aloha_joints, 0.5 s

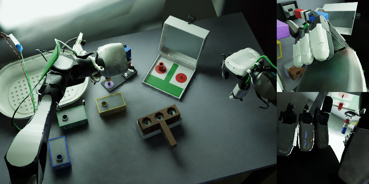R joints -50 -33 40 58 40 -98, 393 -290 97, 14 54 -83, -99 14 -8, 51, tips 41 111 70, 45 35 76, 24 75 5, 38 73 -10, 51 70 -25. L joints 18 -89 111 105 -50 15, 584 49 100, 6 1 -100, 7 -100 -1, 21, tips 35 -92 74, 37 -45 76, 22 -73 12, 37 -72 -1, 51 -71 -14. Camera -18 164 1008, 46 -17 -87, -35 -94 0
[0.318, -1.561, 1.929, 1.827, -0.877, 0.270, 0.22, 0.035, -0.092, 0.074, 0.037, -0.045, 0.076, 0.022, -0.073, 0.012, 0.037, -0.072, -0.001, 0.051, -0.071, -0.014, -0.873, -0.582, 0.697, 1.009, 0.701, -1.715, 0.52, 0.041, 0.111, 0.070, 0.045, 0.035, 0.076, 0.024, 0.075, 0.005, 0.038, 0.073, -0.010, 0.051, 0.070, -0.025]

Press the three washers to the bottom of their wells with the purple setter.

[0.343, -1.571, 1.926, 1.812, -0.862, 0.288, 0.03, 0.035, -0.092, 0.074, 0.037, -0.045, 0.076, 0.022, -0.073, 0.012, 0.037, -0.072, -0.001, 0.051, -0.071, -0.014, -0.874, -0.583, 0.690, 1.008, 0.701, -1.711, 0.56, 0.041, 0.110, 0.070, 0.045, 0.035, 0.076, 0.024, 0.075, 0.005, 0.038, 0.073, -0.010, 0.051, 0.070, -0.025]
